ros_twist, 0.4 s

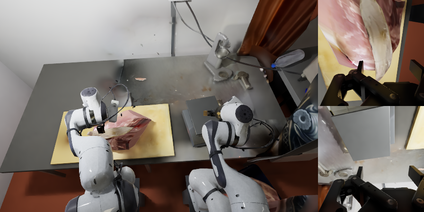R 354 -318 396, 48 1 -87, 2 100 2, 88. L 351 348 301, -6 9 -99, -100 -3 5, 88. Camera -90 0 1253, 51 0 -86, -5 -100 -3

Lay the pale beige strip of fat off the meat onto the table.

right_twist: {linear: {x: 0.000, y: 0.000, z: 0.000}, angular: {x: 0.00, y: 0.00, z: 0.00}}
right_gripper: {position: 0.088}
left_twist: {linear: {x: -0.001, y: 0.001, z: -0.021}, angular: {x: -0.04, y: 0.07, z: 0.24}}
left_gripper: {position: 0.088}
